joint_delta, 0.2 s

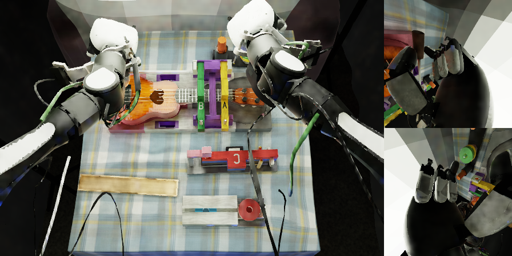R joints -10 -82 85 -58 -32 -30, 591 -134 114, 0 1 -100, -96 -27 0, 65, tips 39 120 72, 43 32 86, 26 79 3, 39 82 -12, 57 74 -22. L joints 18 -80 87 73 38 -7, 580 183 62, -2 -6 -100, 100 3 -2, 17, tips 24 -94 79, 24 -54 83, 19 -76 14, 35 -76 4, 52 -75 -7. Camera 151 -9 869, 34 3 -94, 1 -100 -3

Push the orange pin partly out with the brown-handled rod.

R500502500498499503506t500499500i500501500 L495500500508516501483
